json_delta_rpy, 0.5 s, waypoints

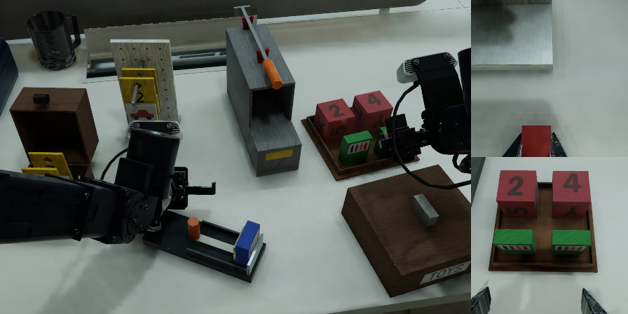R 417 -261 121, 69 12 -71, 17 -99 -1, 59. L 461 97 19, 74 -12 -66, -16 -99 0, 17. Camera -37 54 602, 67 -10 -73, -14 -99 0

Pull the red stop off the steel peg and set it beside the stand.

{"right": {"position": {"x": -0.1, "y": 0.1, "z": -0.1}, "grip": 0.68}, "left": {"position": {"x": 3.0, "y": 0.6, "z": -6.2}, "rotation": {"roll": -0.7, "pitch": -0.5, "yaw": 0.3}, "grip": 0.00}}
